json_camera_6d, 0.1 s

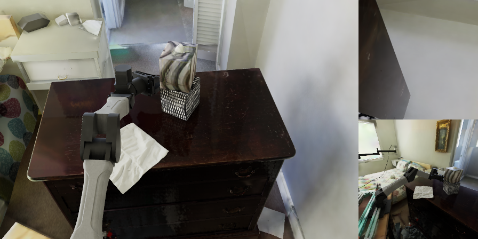R -54 -151 1164, 58 -42 70, 3 -85 -53, 16. Camera 860, 0 -67 -74
{"arm": {"position": [-0.054, -0.151, 1.164], "rotation": [-0.812, -0.326, 0.484, 0.025, -0.849, -0.528], "gripper": 0.016}}

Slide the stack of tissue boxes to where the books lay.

{"arm": {"position": [-0.048, -0.136, 1.186], "rotation": [-0.785, -0.414, 0.461, 0.070, -0.798, -0.598], "gripper": 0.010}}
